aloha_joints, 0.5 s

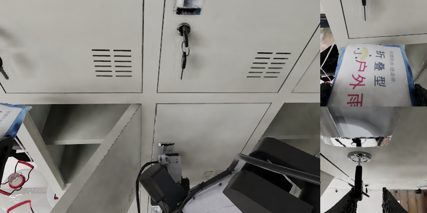R joints 43 128 54 19 30 34, 369 -47 131, 69 -3 -72, 0 -100 4, 27. L joints -2 38 48 -33 6 2, 265 254 499, 91 -13 -38, -14 -99 0, 84. Camera 77 36 767, 68 -10 -73, -7 -100 7
[-0.026, 0.656, 0.843, -0.578, 0.109, 0.033, 0.89, 0.758, 2.239, 0.935, 0.329, 0.516, 0.586, 0.29]

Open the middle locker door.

[-0.020, 0.656, 0.842, -0.578, 0.106, 0.032, 0.83, 0.755, 2.242, 0.969, 0.342, 0.508, 0.571, 0.29]
